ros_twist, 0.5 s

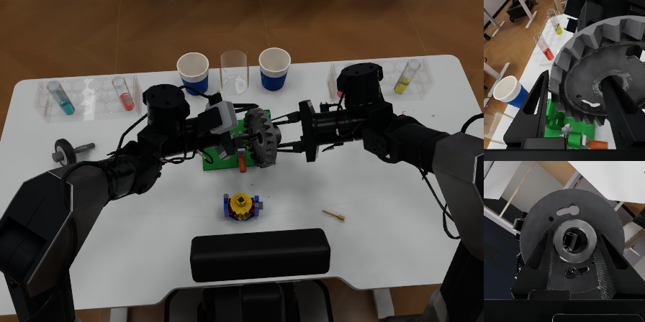R 347 -55 204, 12 94 -33, -79 -11 -61, 36. L 369 -27 220, 30 -93 -22, -91 -21 -37, 47. Camera -31 16 819, 47 -2 -88, -7 -100 -1

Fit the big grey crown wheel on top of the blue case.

right_twist: {linear: {x: 0.000, y: 0.000, z: -0.002}, angular: {x: 0.00, y: 0.00, z: 0.00}}
right_gripper: {position: 0.000}
left_twist: {linear: {x: 0.001, y: 0.000, z: 0.001}, angular: {x: 0.00, y: 0.00, z: 0.00}}
left_gripper: {position: 0.062}
